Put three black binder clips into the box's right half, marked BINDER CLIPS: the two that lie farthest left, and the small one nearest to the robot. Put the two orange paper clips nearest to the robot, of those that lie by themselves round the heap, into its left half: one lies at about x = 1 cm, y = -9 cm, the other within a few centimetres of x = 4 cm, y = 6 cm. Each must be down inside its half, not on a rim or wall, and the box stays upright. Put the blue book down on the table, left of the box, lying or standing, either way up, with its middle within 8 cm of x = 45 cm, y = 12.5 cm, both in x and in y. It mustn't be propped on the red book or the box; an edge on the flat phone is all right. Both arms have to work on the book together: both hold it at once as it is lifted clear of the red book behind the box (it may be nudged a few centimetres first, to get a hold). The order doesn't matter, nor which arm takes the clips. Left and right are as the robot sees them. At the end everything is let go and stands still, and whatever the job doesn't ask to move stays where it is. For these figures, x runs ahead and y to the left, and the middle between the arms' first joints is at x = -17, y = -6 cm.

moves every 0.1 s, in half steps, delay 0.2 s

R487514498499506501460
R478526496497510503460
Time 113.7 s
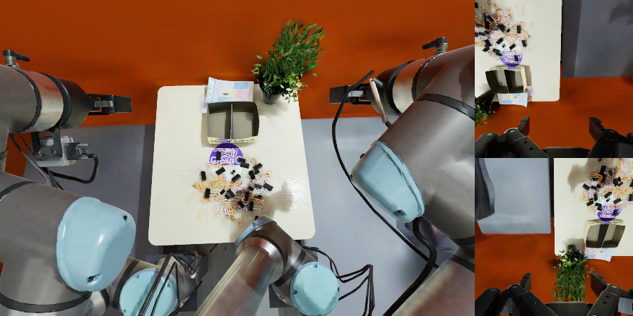C571 R570614323501587549400502498087 L444617318500588547400500499088

R452554492494522505460
R430578488491530508490
R405606483487542512470
R385626479485550513485
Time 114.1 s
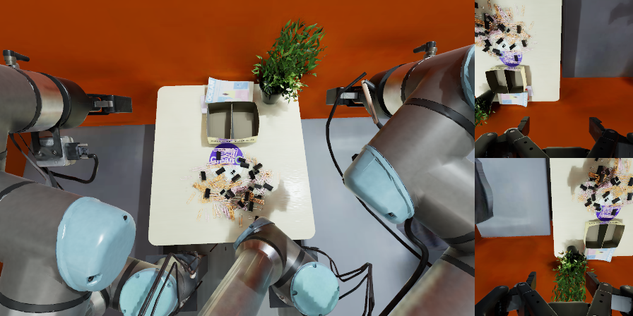C571 R567618323502588547400501503068 L444617318500588547400500499088

R371642476484558515500
R363650475481560515500
R358656474481562515500
R358658474479564516500
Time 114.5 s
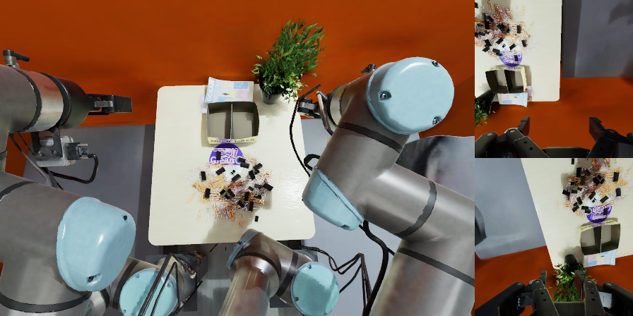C571 R554632320506591541403496522045 L444617318500588547400500499088

R357658472481564515500
R357658472481564515500
R356658471481564515500
R356660471481564515500
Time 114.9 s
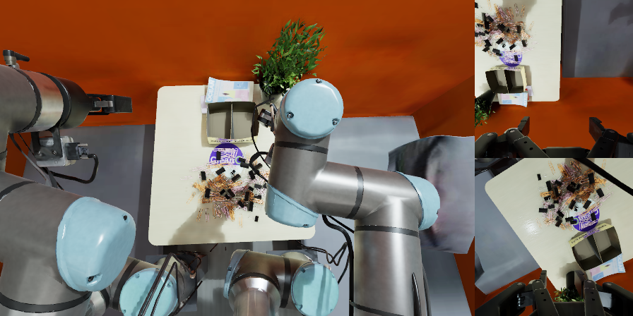C571 R537651318509595531412493548045 L444617318500588547400500499088

R356660471481564517500
R356660471481564517500
R356660471481564517500
R353660471479564516500
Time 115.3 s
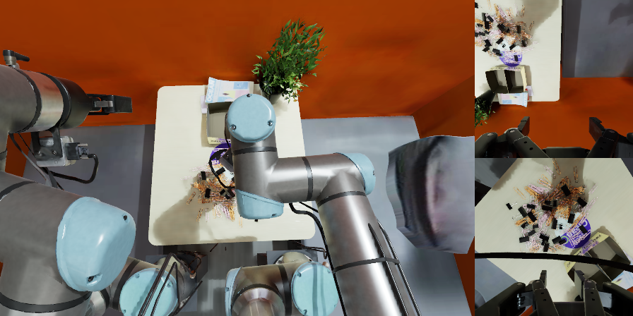C571 R520670315509597520429492570045 L444617318500588547400500499088

R356658471479562516500
R360654472479560516500
R374642473482556513500
R387630475484550512500
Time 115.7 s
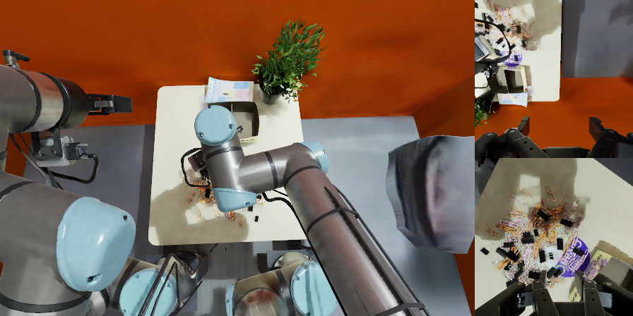C571 R502689312506599510450494587045 L444617318500588547400500499088

R409604479487540509500
R429584483490532509500
R451554490494522505500
R469532495496514504500
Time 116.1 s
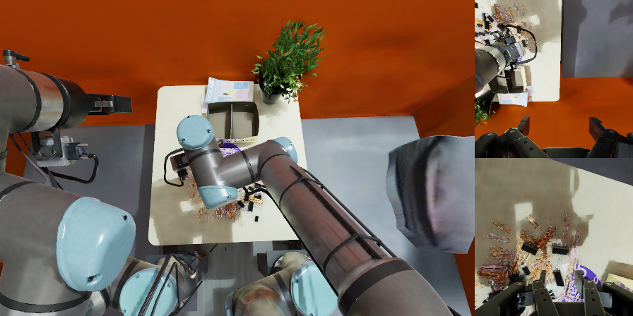C571 R489705309502600502470499595045 L444617318500588547400500499088

R483516499499508501500
R490508501
R496502501
R496500501
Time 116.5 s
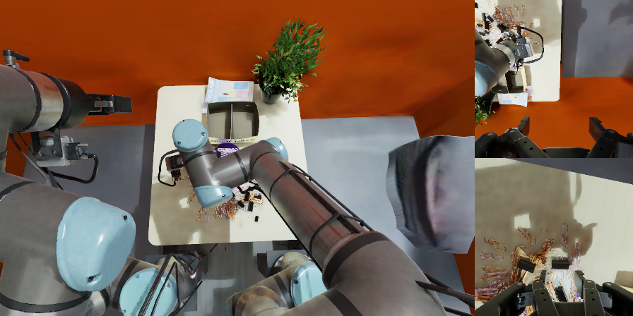C571 R484710308501600500477501597045 L444617318500588547400500499088

hold
hold
hold
hold
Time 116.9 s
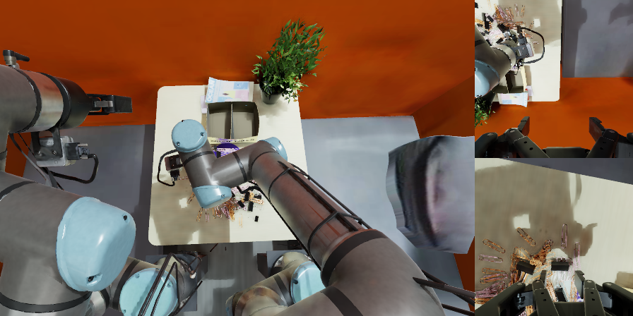C571 R484710308501600500478500598045 L444617318500588547400500499088

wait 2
R494512500499502501500
R489524499500506503500
R487534498
R489540497
R493542495
R496540496
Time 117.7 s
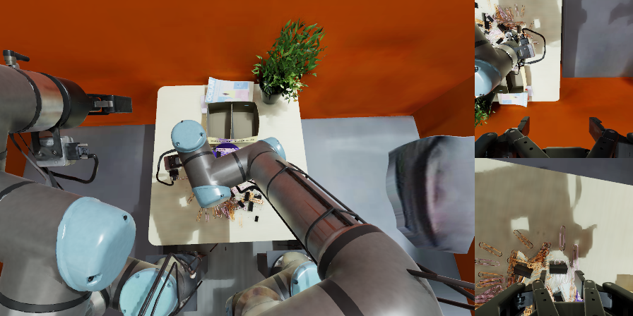C571 R483712308500600500479500598045 L444617318500588547400500499088

R499532496
R500524497
R500516497499500499460
R500510497499502499460
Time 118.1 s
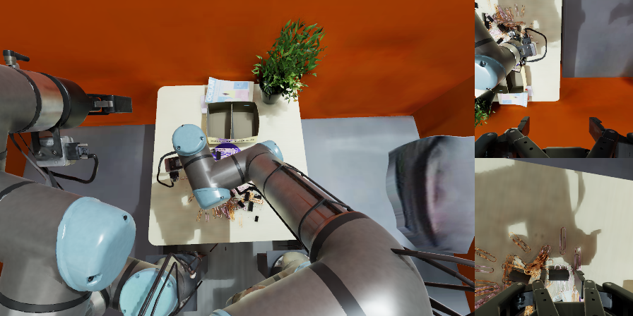C571 R482717308499600500480500598045 L444617318500588547400500499088

R500508497499502499460
R500504497
R501502499500500500468
R501502499500500500469
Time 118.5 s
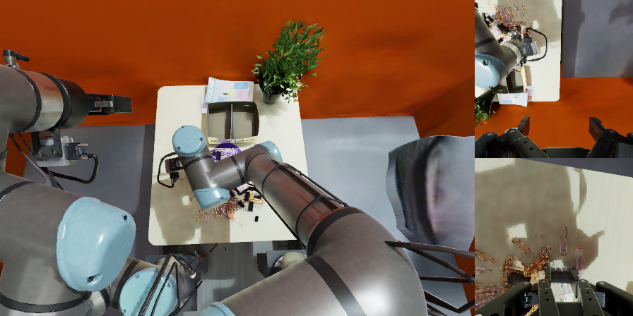C571 R482718308500600500481500598031 L444617318500588547400500499088

R501502499500500500469
R501484501500500500469
R501466501
R509430516
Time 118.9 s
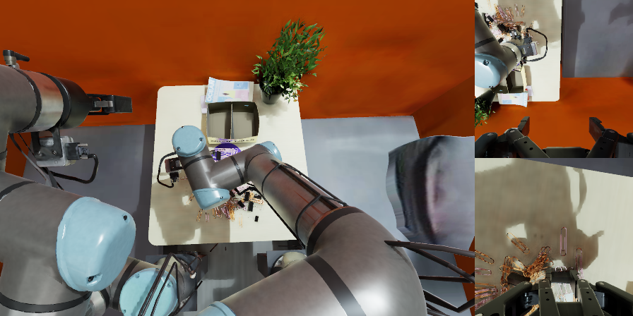C571 R482718308500600500481500598031 L444617318500588547400500499088

R515400532
R541390570500506500490
R565390603500512500490
R587406634500516500490
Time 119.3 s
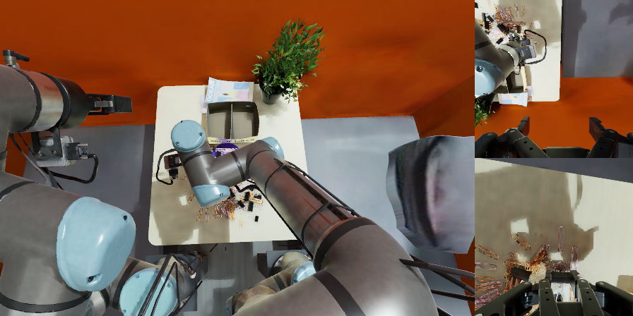C571 R483711309500600500481500598031 L444617318500588547400500499088

R602422656500518500490
R612446671500518500490
R618466679500518500490
R618482679500518500490
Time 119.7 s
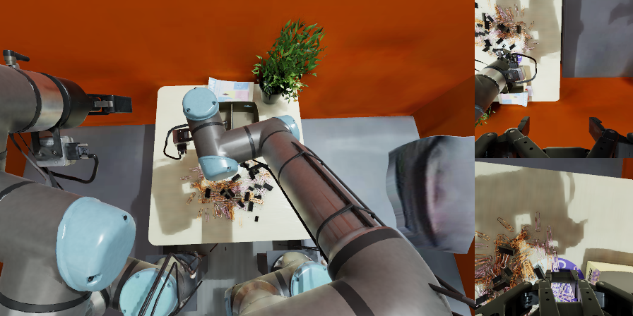C571 R491700324500600500487500599031 L444617318500588547400500499088

R618492679500518500490
R601518651500516500490
R582544625500512500490
R556574584500508500490
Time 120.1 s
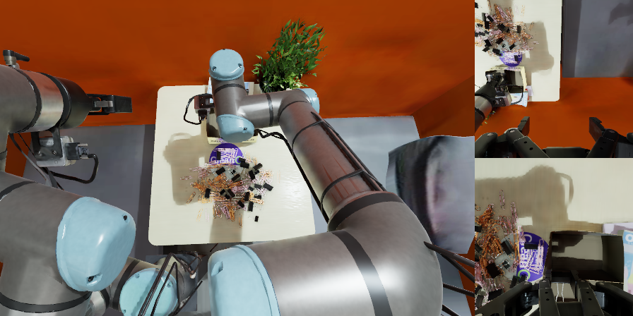C571 R505697346500600500494500600031 L444617318500588547400500499088

R537594553
R520594528
R511586515
R505564503500502500514
